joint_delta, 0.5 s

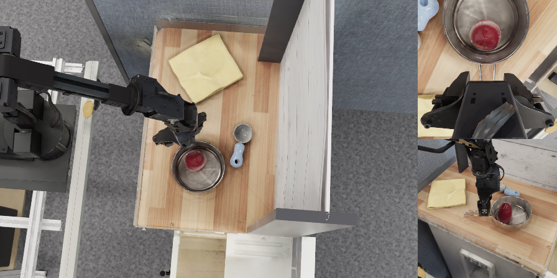R joints 5 4 36 1 50 62, 257 18 53, -1 0 -100, -85 -53 0, 46. Camera 325 -188 959, -2 22 -98, 100 8 0

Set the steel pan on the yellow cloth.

R507496505495495500499
